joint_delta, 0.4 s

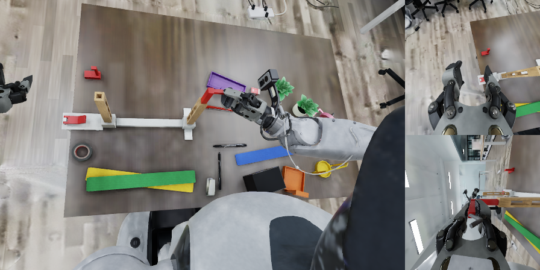R joints -155 38 127 -121 76 -38 -10, 402 -24 315, 50 87 0, 0 0 -100, 11. L joints -33 20 35 -108 12 -10 -24, 434 490 270, 82 -16 -56, -19 -98 0, 47. Camera 141 208 875, 24 -26 -94, -6 -96 26

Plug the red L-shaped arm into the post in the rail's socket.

R497501499498494498489521 L500500500500500500500501
